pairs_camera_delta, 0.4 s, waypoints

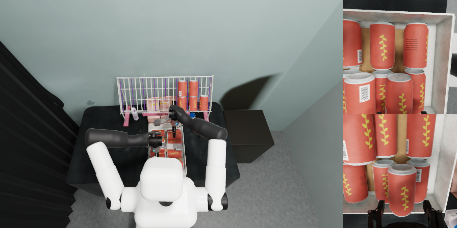R 18 134 1313, -1 53 85, -3 -85 53, 72. L -95 292 1215, 0 54 84, 4 84 -54, 72. Camera 1324, 0 -54 -84

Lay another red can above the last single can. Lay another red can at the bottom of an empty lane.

R: position x=+1 y=+34 z=+46 rotation rx=-0.5 ry=+0.4 rz=+0.0 grip=+1 | L: position x=+1 y=+24 z=+45 rotation rx=+0.0 ry=-0.1 rz=+0.0
